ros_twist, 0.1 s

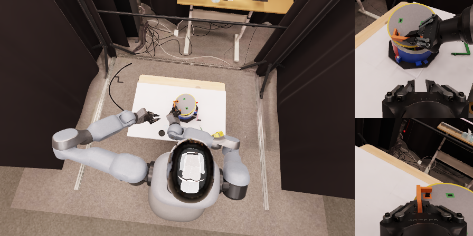R 513 97 134, 83 8 -55, 32 -89 34, 9. L 398 203 161, 34 -54 -77, -85 -53 0, 23. Camera -1 42 1400, 31 2 -95, 10 -99 1

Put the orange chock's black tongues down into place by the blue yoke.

right_twist: {linear: {x: -0.002, y: -0.003, z: -0.016}, angular: {x: 0.00, y: 0.00, z: 0.00}}
right_gripper: {position: 0.000}
left_twist: {linear: {x: 0.000, y: 0.000, z: 0.000}, angular: {x: 0.00, y: 0.00, z: 0.00}}
left_gripper: {position: 0.024}
